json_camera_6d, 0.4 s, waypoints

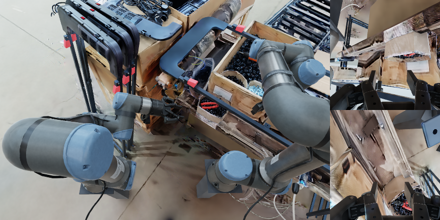R 432 3 923, -19 45 87, -88 31 -35, 45. L 76 12 953, 88 17 45, -11 -84 54, 53. Camera 1016, -1 -49 -87
{"right": {"position": [0.432, 0.003, 0.923], "rotation": [0.431, 0.839, -0.332, -0.882, 0.313, -0.352], "gripper": 0.045}, "left": {"position": [0.076, 0.012, 0.953], "rotation": [-0.467, 0.523, 0.713, -0.115, -0.835, 0.538], "gripper": 0.053}}

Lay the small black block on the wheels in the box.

{"right": {"position": [0.426, 0.092, 0.985], "rotation": [0.606, 0.719, -0.340, -0.722, 0.319, -0.613], "gripper": 0.046}, "left": {"position": [0.076, 0.012, 0.953], "rotation": [-0.467, 0.522, 0.714, -0.113, -0.836, 0.537], "gripper": 0.052}}
